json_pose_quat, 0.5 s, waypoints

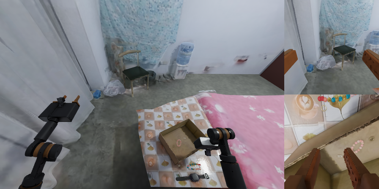R 452 -407 148, 8 1 -100, 5 100 1, 26. L 629 420 462, 100 -1 1, -1 -100 0, 72. Base. Camera 228 -1 875, 72 0 -69, 0 -100 0
{"right": {"position": [0.452, -0.407, 0.148], "rotation": [0.040, 0.028, 0.999, 0.006], "gripper": 0.026}, "left": {"position": [0.629, 0.420, 0.462], "rotation": [0.002, 0.703, -0.002, 0.711], "gripper": 0.072}, "base": [0.000, 0.000, 0.000]}

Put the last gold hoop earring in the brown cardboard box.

{"right": {"position": [0.402, -0.420, 0.061], "rotation": [0.089, 0.005, 0.996, 0.002], "gripper": 0.025}, "base": [0.000, 0.000, -0.002]}
